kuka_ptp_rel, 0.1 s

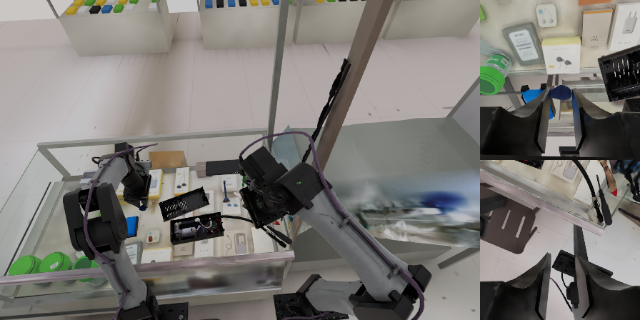R joints 37 71 85 -80 1 14, 174 -95 250, 34 24 -91, 41 -91 -9, 29. L joints 10 114 87 -54 2 15, 369 309 52, 16 -1 -99, -8 -100 -1, 26. Camera -118 -30 861, 63 -3 -77, -8 -100 -2

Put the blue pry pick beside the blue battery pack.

R: PTP_REL {A1 0.82, A2 2.90, A3 1.29, A4 0.62, A5 0.29, A6 0.62}
R: GRIP(29.0)
L: PTP_REL {A1 -0.06, A2 0.48, A3 -0.13, A4 0.36, A5 -0.12, A6 -0.20}
L: GRIP(19.2)
